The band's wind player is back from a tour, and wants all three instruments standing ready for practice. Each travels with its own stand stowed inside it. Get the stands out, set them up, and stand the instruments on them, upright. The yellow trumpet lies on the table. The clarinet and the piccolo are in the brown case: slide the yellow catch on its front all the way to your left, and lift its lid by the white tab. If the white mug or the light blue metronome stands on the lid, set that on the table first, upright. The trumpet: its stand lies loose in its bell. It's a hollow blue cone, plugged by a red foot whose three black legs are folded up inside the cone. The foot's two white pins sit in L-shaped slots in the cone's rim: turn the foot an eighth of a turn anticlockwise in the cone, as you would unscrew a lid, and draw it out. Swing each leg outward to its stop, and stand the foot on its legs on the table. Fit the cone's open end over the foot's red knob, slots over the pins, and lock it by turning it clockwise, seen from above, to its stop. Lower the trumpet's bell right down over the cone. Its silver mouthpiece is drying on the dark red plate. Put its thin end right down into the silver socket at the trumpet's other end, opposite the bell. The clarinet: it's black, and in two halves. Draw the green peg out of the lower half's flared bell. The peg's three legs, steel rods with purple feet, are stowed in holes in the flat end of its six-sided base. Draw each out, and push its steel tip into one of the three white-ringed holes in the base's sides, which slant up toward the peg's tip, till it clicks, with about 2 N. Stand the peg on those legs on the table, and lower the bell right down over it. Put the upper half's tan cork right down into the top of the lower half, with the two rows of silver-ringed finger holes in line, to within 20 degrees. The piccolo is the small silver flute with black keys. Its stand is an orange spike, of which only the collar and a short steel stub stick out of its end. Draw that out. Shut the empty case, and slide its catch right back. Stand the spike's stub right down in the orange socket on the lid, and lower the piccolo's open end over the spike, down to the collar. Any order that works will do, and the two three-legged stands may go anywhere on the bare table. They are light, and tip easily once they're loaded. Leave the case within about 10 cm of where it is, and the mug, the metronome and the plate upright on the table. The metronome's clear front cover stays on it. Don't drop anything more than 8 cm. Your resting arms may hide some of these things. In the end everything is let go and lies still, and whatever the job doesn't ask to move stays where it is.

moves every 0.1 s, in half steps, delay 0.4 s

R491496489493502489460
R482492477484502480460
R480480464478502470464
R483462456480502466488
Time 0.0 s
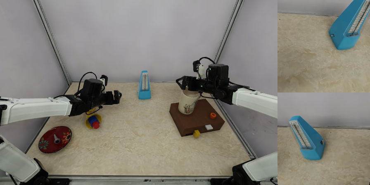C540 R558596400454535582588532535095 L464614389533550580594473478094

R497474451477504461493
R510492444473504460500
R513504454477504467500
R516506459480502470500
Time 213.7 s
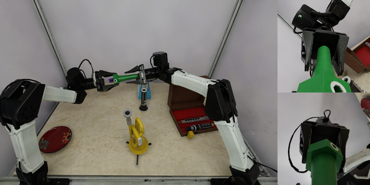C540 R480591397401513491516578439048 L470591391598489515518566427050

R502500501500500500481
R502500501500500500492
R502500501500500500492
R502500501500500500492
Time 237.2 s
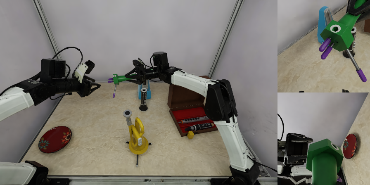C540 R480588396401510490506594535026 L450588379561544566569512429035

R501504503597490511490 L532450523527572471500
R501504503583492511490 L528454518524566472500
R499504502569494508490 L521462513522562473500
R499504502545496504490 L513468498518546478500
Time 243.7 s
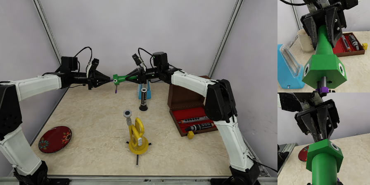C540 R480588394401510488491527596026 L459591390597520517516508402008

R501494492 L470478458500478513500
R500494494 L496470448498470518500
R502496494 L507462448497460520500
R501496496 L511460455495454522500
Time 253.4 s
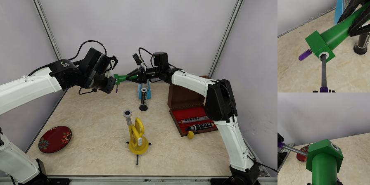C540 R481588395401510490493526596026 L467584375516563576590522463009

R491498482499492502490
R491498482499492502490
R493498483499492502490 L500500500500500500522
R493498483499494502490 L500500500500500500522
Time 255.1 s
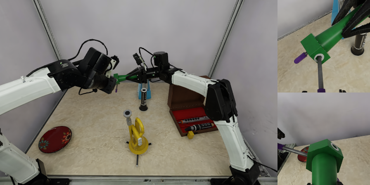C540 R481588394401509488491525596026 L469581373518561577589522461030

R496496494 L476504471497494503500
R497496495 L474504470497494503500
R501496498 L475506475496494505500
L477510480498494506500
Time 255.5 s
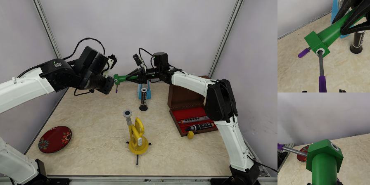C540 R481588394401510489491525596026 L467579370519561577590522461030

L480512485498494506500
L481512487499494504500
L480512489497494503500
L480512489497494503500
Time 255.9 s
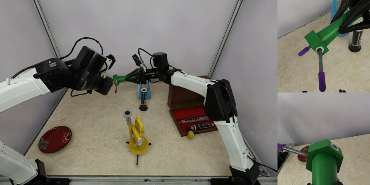C540 R480588394401510488491525596026 L467578367519561577590521461030

L484510491497496503500
L490510492
L495508496
L498506499
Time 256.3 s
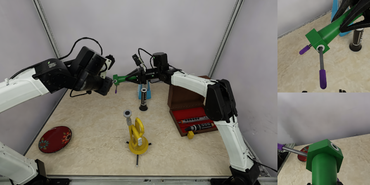C540 R480588394401510488491525596026 L466578367518561577590522462030

hold
hold
hold
hold
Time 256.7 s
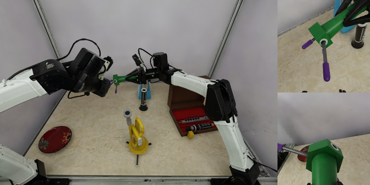C540 R480588394401510488491525596026 L464579366516562577590522463030

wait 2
R499500502525498502490 L483508520503522491506
R499500502549494506490 L466514537505544478506
R499500502573492508490 L455516552509566467505
R499498502589490511490 L468490557518584453500
R497500501597490511490 L510478552524602447500
R499500502601488513490 L535480547526612448500
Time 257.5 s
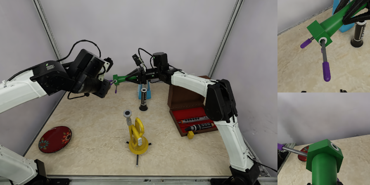C540 R480588393401510487489519598026 L460585367519564574589521459035

R499502502603488513490 L553480543528618448500
R499502502606488512490 L556484540528620448500
R497502501606488512490 L556486534528614448500
R497502501608488513490 L552470526530608447500
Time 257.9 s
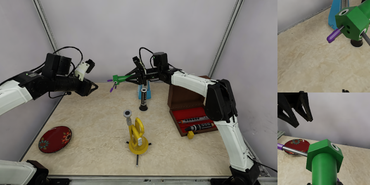C540 R480589392401510486484479596026 L446588378549556567579504439035

R499502502606490512490 L544444515534592450500
R499504502606490512490 L532436506534576456500
R499504504604490511490 L520444490528554467500
R499504504604490511490 L510456482518536477500
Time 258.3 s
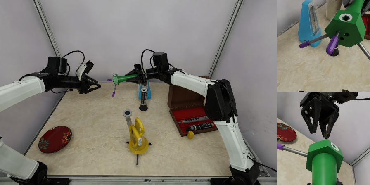C540 R481589391402511485482436574026 L449596389583541537545490411035

R499504504601490513490 L505470478509524484500
R499504504597490511490 L503476486506518487500
R499504504583492511490 L501478492506514489500
R499504504569494508490 L500480494505512491500
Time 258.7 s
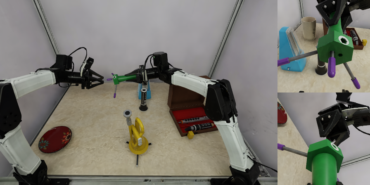C540 R481591390402512485483408535026 L453591391595525518520496402035

R499504504547496505490 L499484496503510492500
R499504504530498504490 L499492496500506494500
R499504504516500501490 L499498496
R499504504510500501490
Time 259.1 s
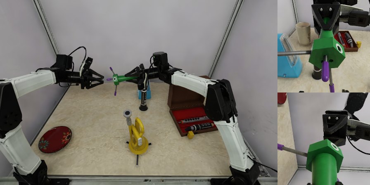C540 R481592391402513485487401499026 L453590390596522515516498401035

R499504504506500500490
R499504504 L499504502
R499504502 L499506502
R499504502 L499506502
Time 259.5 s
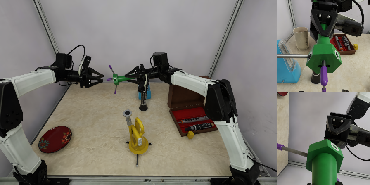C540 R481592391402514486489402485026 L453588390598519511512499401035

R499504504 L500506500
R499504502 L500508500
R499504502 L500508500
R499506502 L500504500
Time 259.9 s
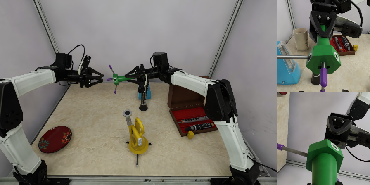C540 R481592391402514486489402482026 L453587390598519511512500401035

R499506502
R499506502
R499506502
R499506502
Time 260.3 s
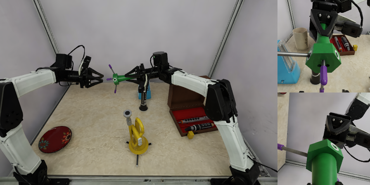C540 R481592391402513486489402482026 L453588390598519511512498401035

R499506502
R499506502
R499506502
R499506502
R499504502
R499504502
R499504502
R499504502
R499504502
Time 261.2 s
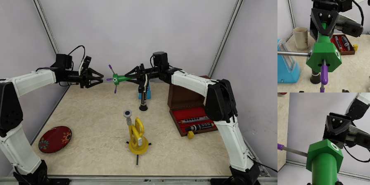C540 R481592391402514486489402482026 L453588390597519512512498401036

R499504502 L515498499
R499504502 L527498496501500503500
R499504502 L530498497
R499504502 L535494497
R499504502 L532494500
L527494501
R497504501 L518492502
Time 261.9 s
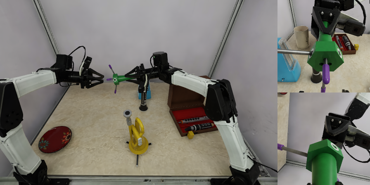C540 R481592391402514486489402482026 L454589390597520512513497401036

L518494502
L521494501
R499504502 L525498502
R499504502 L523498499
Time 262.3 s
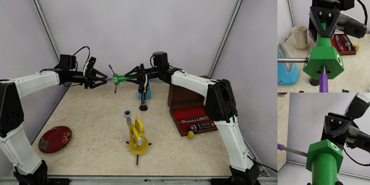C540 R481592391402514486489402482026 L458590390597521512513498401036

R499504502 L516498501
R499504502 L510498501
R499506502 L506500502
R499506502 L506500500
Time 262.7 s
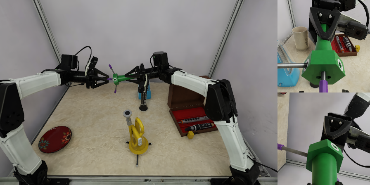C540 R481592391402514486489402482026 L460589390597520513513498401036

R500506500 L506500500
R500506500 L506500500
R500504500 L504500499
hold
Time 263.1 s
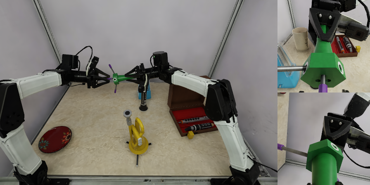C540 R481592391402514486489402482026 L461589390597520513514499401036

hold
hold
hold
hold
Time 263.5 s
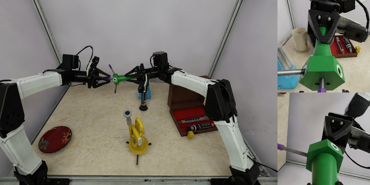C540 R481592391402514486489402482026 L462589390597520513513499401036

L499502502502500501471
L499502502502500501471
L500502500502500501482
hold
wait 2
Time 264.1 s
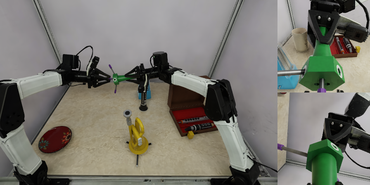C540 R481592391402514486489402482026 L461589390597520513513499401017

hold
hold
hold
hold
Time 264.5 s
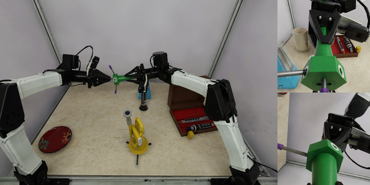C540 R481592391402514486489402482026 L461589390597520513514499401009

L484502499
L466504499
L446508497
L431508492
L422508489
R501498496 L418504485
R501494496 L435494478495494503500
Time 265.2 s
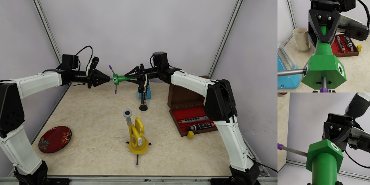C540 R481593391402514486489402482026 L459590391597521513513501401009

R500494494 L453486472494486506500
R500494494 L482472460494478511500
R500494494 L500456449494468517500
R501494496 L508442452497460522500
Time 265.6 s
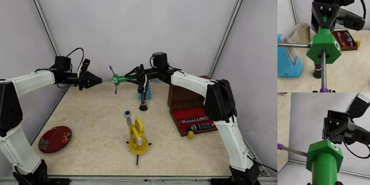C540 R481593392402515487488402483026 L447592390596522515515500401009

R501496496 L511440461496456524500
R501496496 L509452472492452523500
R501496496 L505468478488446523500
R501496496 L502480482484444524500
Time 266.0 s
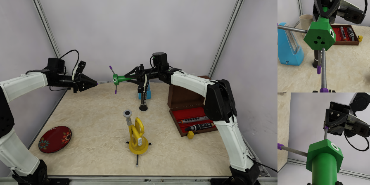C540 R481593392402514487488402482026 L446590383592529524526498404009

R501496498 L502482482484442524500
L501484484484440524500
R501496498 L502480488486440523500
R500496500 L503472492491438522500
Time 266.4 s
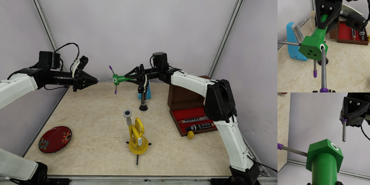C540 R481593391402514486489402482026 L450583377582540540543502410009

L501460498497436522500
R502496501 L500456500499434521500
R502496501 L499456504499434521500
L487466513502444513500
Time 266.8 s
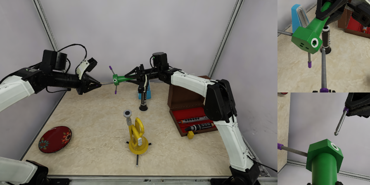C540 R481593391402514486489402482026 L455584372569553549558501418009

R501496498 L485476518500448513500
R501496498 L482482515499452510500
L492472512501456509500
L497466508504464506500
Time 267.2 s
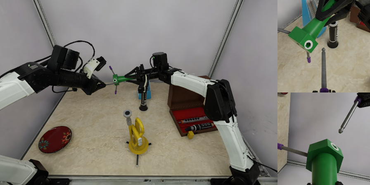C540 R481593391402514486489402482026 L463580368549563561573509432009

L494468506504464506500
L491468509505464504500
L494468506505466504500
L494470506506470502500
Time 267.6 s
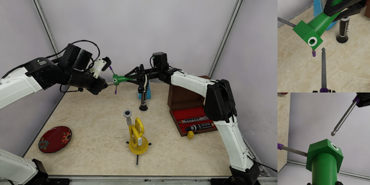C540 R481593391402514486489402482026 L464582368534568565581514443009

L487470508506476500500
L484470511508480496500
R500496500 L484468511508484494500
R500496500 L487468513509486492500
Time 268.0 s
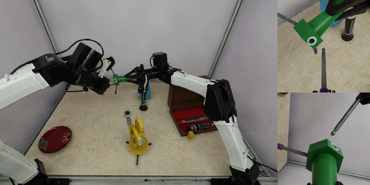C540 R481593391402514486489402482026 L466582367525570567585517450009

R500496500 L490466511509486492500
R500496500 L492470512508490494500
R500496500 L493480508506492496500
R500496500 L496494505
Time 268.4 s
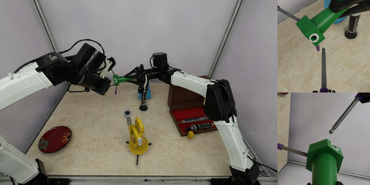C540 R481593391402514486488402483026 L465582367520571567587519455009

R500496500
R500496500
R500496500
R500496500
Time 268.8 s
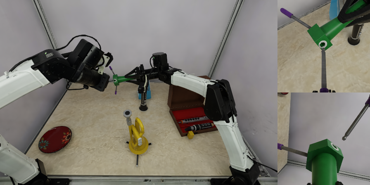C540 R481593391402514486488402483026 L464578369519568571590518459009

R500496500
R500496500
R500496500
R500496500
R500496500
R500496500
R500496500
R500496500
hold
hold
hold
R502496501
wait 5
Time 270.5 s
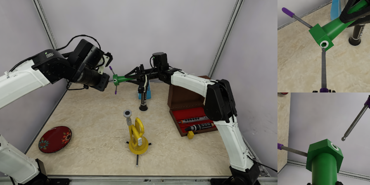C540 R481593391402514486489402482026 L464578369518568571590518460009

hold
L501504504499502502500
L499508508497502503500
L500510513
L498508512
L495500509
L496494505
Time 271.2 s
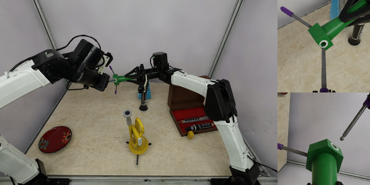C540 R481593391402514486489402482026 L464578369519569570590517459009

L497492503
L497492503
L497492503
L497492503
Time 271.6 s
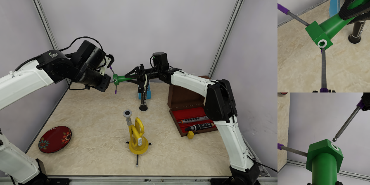C540 R481593391402514486489402482026 L464580370518570569589518458009

L497492503
L497494501
L500494500
L500494500
L500494500
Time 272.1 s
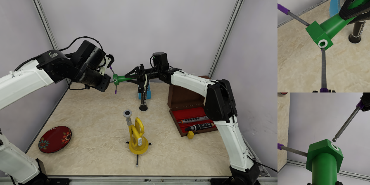C540 R481593391402514486489402482026 L464580370518570569589518458009

L500494500
L500494500
L500496500
L500496500
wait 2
L500496500
L500494500
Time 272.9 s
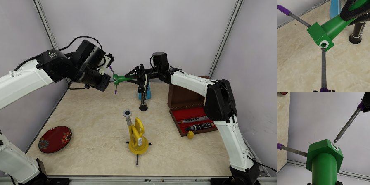C540 R481593391402514486489402482026 L464579370518570569589518458009

L500496500
hold
L498504499
L498504499
L498504499
L498504499
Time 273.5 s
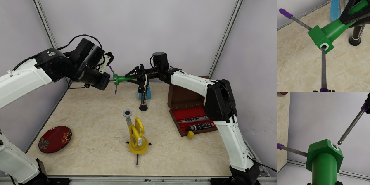C540 R481593391402514486489402482026 L464578370519569570589518459009

L498504499
L500504500
L500504500
L501504498
L501506498
L500506500
L500506500
L500504500
L502504501
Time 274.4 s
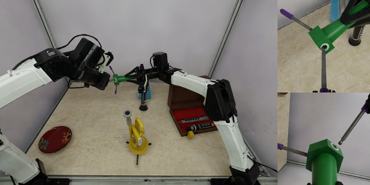C540 R481593391402514486489402482026 L464578370519569570589518459009

L502504501
L502504501
hold
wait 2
L501502503
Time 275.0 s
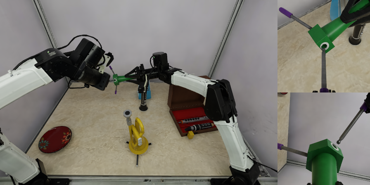C540 R481593391402514486489402482026 L464579370518570569589518459009

L501502504
L502504507
L503506509
L504506512
L506506515
L507506517
L508506520
L508506520
L508508522
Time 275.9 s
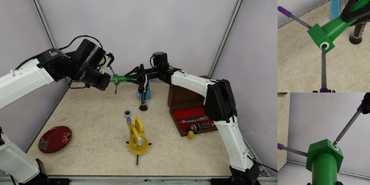C540 R481593391402514486489402482026 L464580371518570569589519458009

L507508523
L506508521
L506508521
L506508521
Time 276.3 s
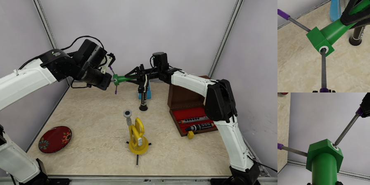C540 R481593391402514486488402483026 L465580373518570569589518458009

L506508521
R497498497 L507512523
R496498494 L507512523
R496498494 L504510520
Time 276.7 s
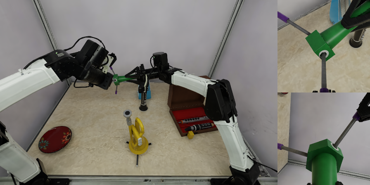C540 R482593392402514487488402483026 L466581375519569569589518458009

R494498492 L503510516
R494496492 L504508514
R494496492 L504508514
R494496492 L504508514
